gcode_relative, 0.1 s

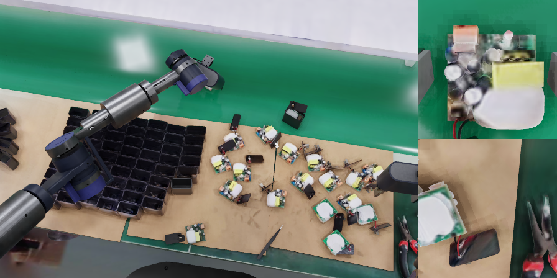R 426 -472 92, 3 1 -100, 0 -100 -1, 90. L 764 74 15, 43 -20 -88, -42 -91 0, 61. Camera 7 -38 1205, 42 6 -91, 15 -99 0

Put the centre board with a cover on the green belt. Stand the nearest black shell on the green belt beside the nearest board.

T1 G91 G1 X-0.3 Y0.5 Z0.1
T2 G91 G1 X0.0 Y0.0 Z0.0 A0.0 B0.0 C0.0 S59.9
